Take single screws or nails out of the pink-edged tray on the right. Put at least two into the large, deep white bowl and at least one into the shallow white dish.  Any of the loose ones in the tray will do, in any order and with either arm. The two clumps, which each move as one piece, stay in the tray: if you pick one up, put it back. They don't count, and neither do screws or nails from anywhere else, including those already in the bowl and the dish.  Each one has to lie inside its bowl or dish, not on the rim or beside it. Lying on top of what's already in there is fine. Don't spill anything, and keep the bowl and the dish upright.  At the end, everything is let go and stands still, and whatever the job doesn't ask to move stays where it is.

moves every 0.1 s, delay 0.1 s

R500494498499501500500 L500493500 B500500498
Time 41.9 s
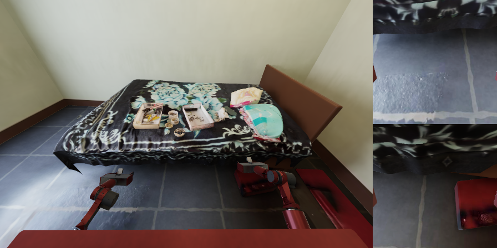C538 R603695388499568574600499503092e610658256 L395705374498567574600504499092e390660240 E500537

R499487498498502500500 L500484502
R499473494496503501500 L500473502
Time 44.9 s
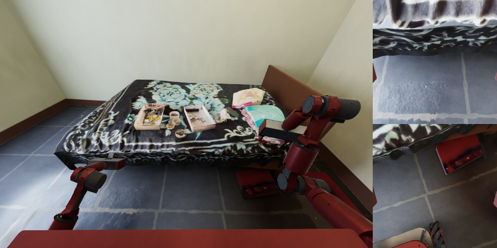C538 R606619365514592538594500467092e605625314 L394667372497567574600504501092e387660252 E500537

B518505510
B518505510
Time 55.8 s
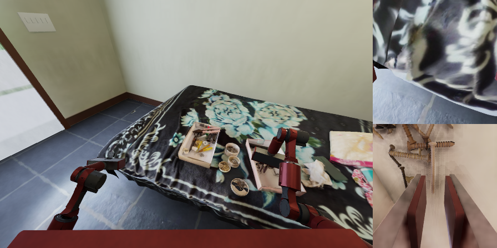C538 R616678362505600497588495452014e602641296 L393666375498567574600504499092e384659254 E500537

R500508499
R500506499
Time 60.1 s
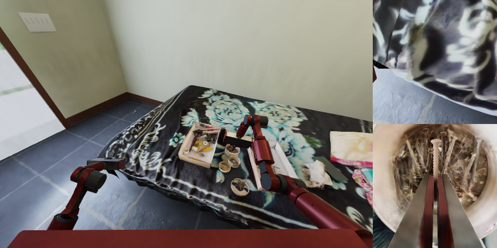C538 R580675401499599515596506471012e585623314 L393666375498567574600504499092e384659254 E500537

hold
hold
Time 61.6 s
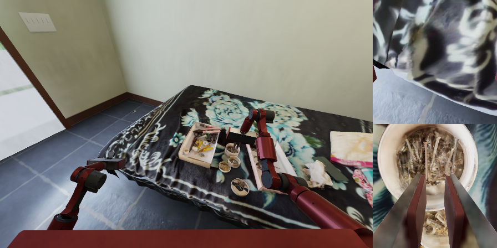C538 R585662397499599514596505472014e588622315 L393666375498567574600504499092e384659254 E500537

R543499470495495498500
R547501467495495498500
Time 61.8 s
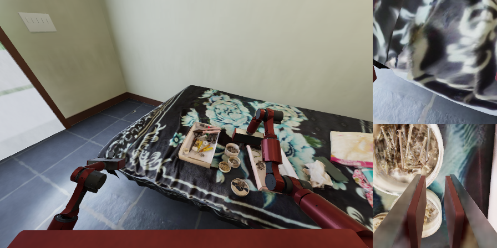C538 R595662390500599510597503476014e593625313 L393666375498567574600504499092e384659254 E500537

R549501465495494498500
R550501465494494498500
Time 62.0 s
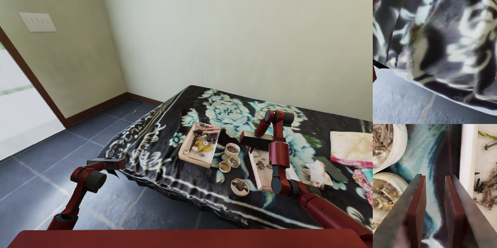C538 R605662382501600507598501481014e600628311 L393666375498567574600504499092e384659254 E500537

R550501465494495497500
R548500467495495497500
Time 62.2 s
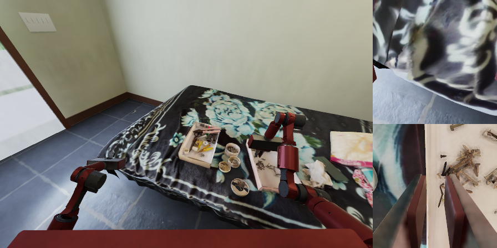C538 R616662375502600502599498486014e607630308 L393666375498567574600504499092e384659254 E500537

R546500468495495498500
R537507474496497499500
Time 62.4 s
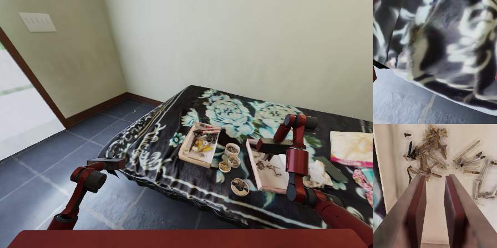C538 R626662368504600498599496490014e614632305 L393666375498567574600504499092e384659254 E500537

R529514480
R517522488
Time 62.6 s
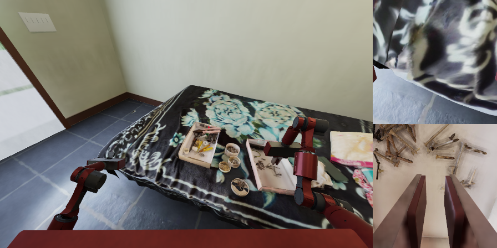C538 R632665363504600497600496491014e619634301 L393666375498567574600504499092e384659254 E500537

R508529494
R503523497
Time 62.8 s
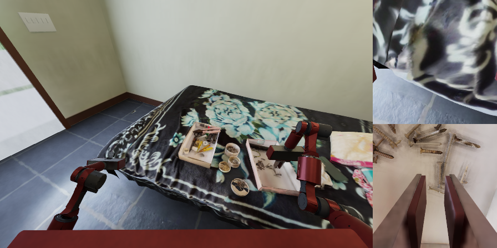C538 R635671362505600497599495490014e620636298 L393666375498567574600504499092e384659254 E500537

R501514498
R500506499
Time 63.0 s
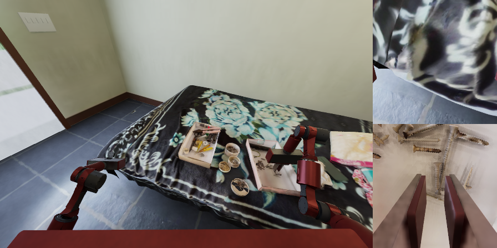C538 R635674362505600497599495491014e620638297 L393666375498567574600504499092e384659254 E500537

hold
hold
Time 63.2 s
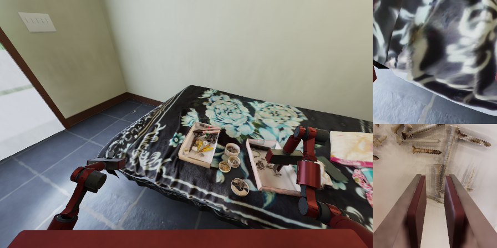C538 R635674362505600497599495491014e620638297 L393666375498567574600504499092e384659254 E500537

hold
R500502500
R500504500
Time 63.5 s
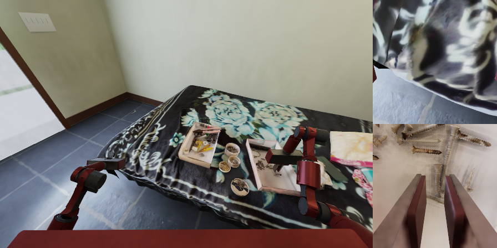C538 R635675362505600497599495491014e620638296 L393666375498567574600504499092e384659254 E500537

R500507499500499500500
R500510498
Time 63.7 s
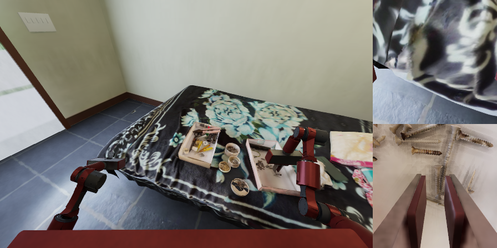C538 R635676362505600497599495491014e620639296 L393666375498567574600504499092e384659254 E500537

R500509498
R500507499
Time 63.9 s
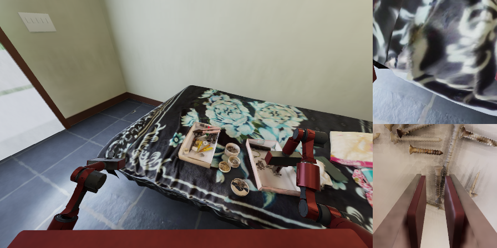C538 R635678361505600497600495491014e619639295 L393666375498567574600504499092e384659254 E500537

R500506500
R500505500
